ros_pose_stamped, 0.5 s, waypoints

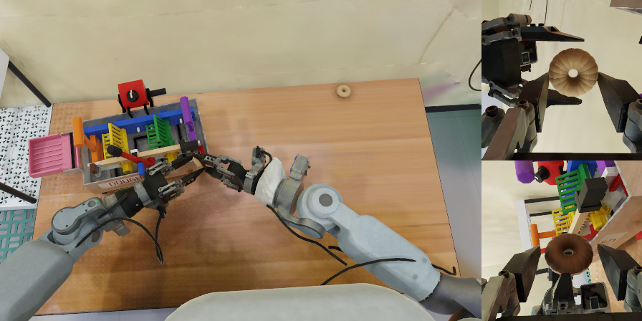R 430 100 166, 47 85 -23, -14 -19 -97, 55. L 426 112 169, 48 -88 -1, 86 47 -22, 43. Camera 101 26 965, 38 -2 -92, -6 -100 0
right_pose: {position: {x: 0.4298, y: 0.1003, z: 0.1659}, orientation: {x: -0.756, y: 0.210, z: -0.146, w: 0.602}}
right_gripper: {position: 0.0550}
left_pose: {position: {x: 0.4256, y: 0.1120, z: 0.1685}, orientation: {x: 0.294, y: 0.647, z: -0.424, w: 0.561}}
left_gripper: {position: 0.0431}

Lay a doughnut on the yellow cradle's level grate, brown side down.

right_pose: {position: {x: 0.4113, y: 0.0650, z: 0.1745}, orientation: {x: -0.756, y: 0.210, z: -0.146, w: 0.602}}
right_gripper: {position: 0.0559}
left_pose: {position: {x: 0.4266, y: 0.1129, z: 0.1701}, orientation: {x: 0.294, y: 0.647, z: -0.423, w: 0.562}}
left_gripper: {position: 0.0370}
